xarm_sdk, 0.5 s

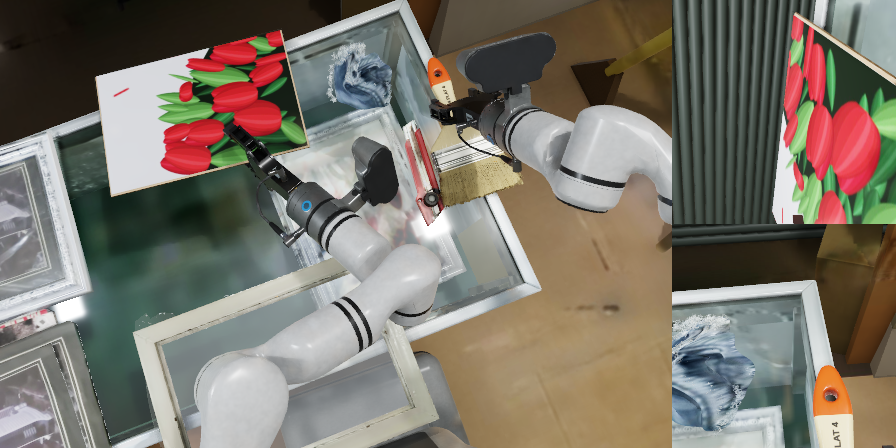R 490 -280 47, 58 -3 -81, -6 -100 0, 53. L 531 36 53, 83 38 -41, -40 -9 -91, 61. Camera 248 1 755, 18 -7 -98, -36 -93 0
right.set_servo_cartesian([489.8, -279.8, 46.8, -179.8, -35.8, -3.5])
right.set_gripper_position(729)
left.set_servo_cartesian([531.5, 36.2, 53.0, -114.0, 4.3, -67.4])
left.set_gripper_position(841)

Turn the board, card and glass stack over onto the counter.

right.set_servo_cartesian([504.2, -279.1, 25.0, -179.8, -35.7, -3.3])
right.set_gripper_position(711)
left.set_servo_cartesian([536.2, 38.4, 43.0, -125.8, 0.6, -66.5])
left.set_gripper_position(844)
